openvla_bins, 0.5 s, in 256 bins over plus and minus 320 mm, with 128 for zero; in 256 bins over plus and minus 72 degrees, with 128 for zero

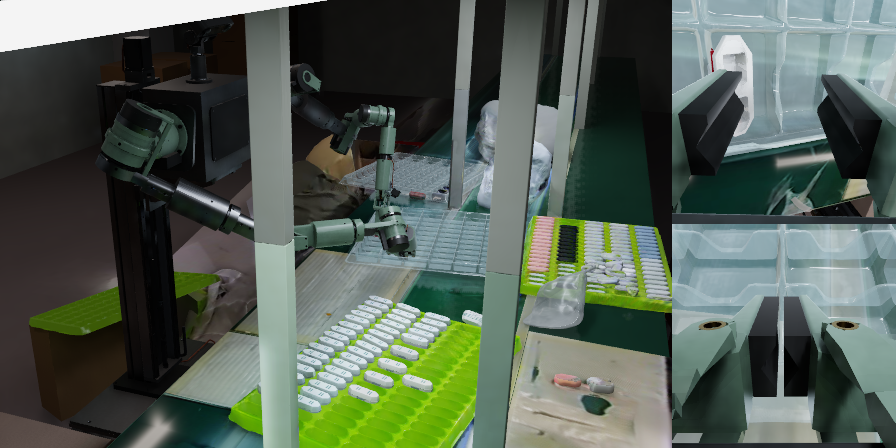R 194 89 2134, 19 34 92, 97 8 -23, 2. L 137 -3 2301, -9 100 1, -23 -1 -97, 40. Camera 846, 0 -94 -34

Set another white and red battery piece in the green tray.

128 128 128 128 128 128 0 129 127 132 183 133 115 92
